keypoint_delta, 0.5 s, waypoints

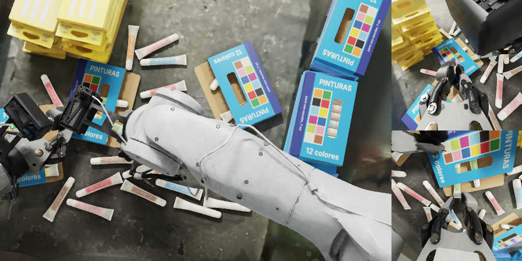R -112 1035 164, -31 94 15, 44 1 90, 15. L -205 1011 183, 67 42 62, 68 1 -74, 0. Camera 1051, 0 99 16, 100 0 0

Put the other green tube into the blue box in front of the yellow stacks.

R508498496502500504498500496 L499499500501501498501501499
